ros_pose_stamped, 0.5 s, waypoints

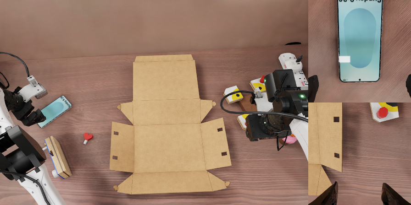R 282 -246 202, 15 0 -99, 3 -100 0, 44. L 458 483 73, 19 -23 -96, -76 -65 1, 97. Camera 10 55 898, 49 -1 -87, -4 -100 -1
right_pose: {position: {x: 0.2821, y: -0.2461, z: 0.2017}, orientation: {x: 0.997, y: 0.014, z: 0.078, w: 0.000}}
right_gripper: {position: 0.0442}
left_pose: {position: {x: 0.4576, y: 0.4830, z: 0.0731}, orientation: {x: 0.899, y: -0.413, z: 0.134, w: 0.066}}
left_gripper: {position: 0.0968}

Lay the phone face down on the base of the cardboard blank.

right_pose: {position: {x: 0.2824, y: -0.2461, z: 0.2021}, orientation: {x: 0.997, y: 0.014, z: 0.078, w: 0.000}}
right_gripper: {position: 0.0453}
left_pose: {position: {x: 0.4695, y: 0.4656, z: 0.0119}, orientation: {x: 0.895, y: -0.418, z: 0.136, w: 0.073}}
